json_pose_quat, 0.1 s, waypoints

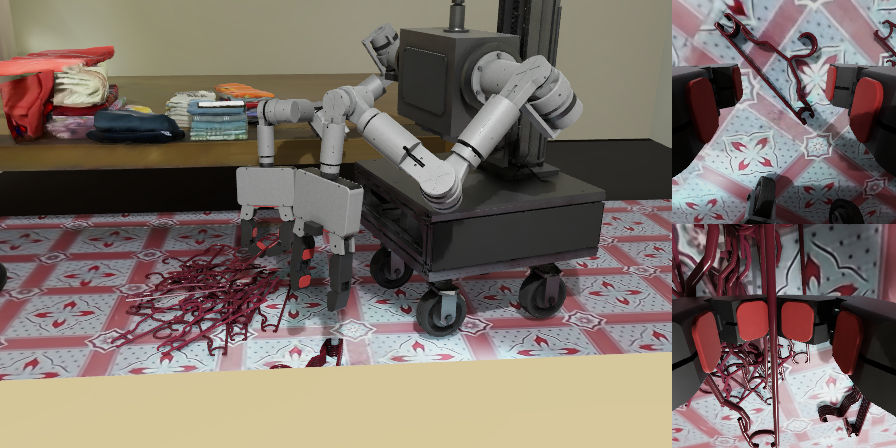R 464 -235 130, 3 13 -99, -84 54 5, 1. L 476 262 245, 10 -3 -100, 35 -93 6, 106. Camera 946 1678 964, -32 -88 -34, -94 34 0
{"right": {"position": [0.464, -0.235, 0.130], "rotation": [0.044, -0.477, 0.876, 0.052], "gripper": 0.001}, "left": {"position": [0.476, 0.262, 0.245], "rotation": [0.022, 0.982, 0.180, 0.045], "gripper": 0.106}}

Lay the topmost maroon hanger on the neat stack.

{"right": {"rotation": [0.046, -0.476, 0.877, 0.053], "gripper": 0.000}, "left": {"position": [0.493, 0.175, 0.215], "rotation": [0.047, 0.967, 0.236, 0.081]}}
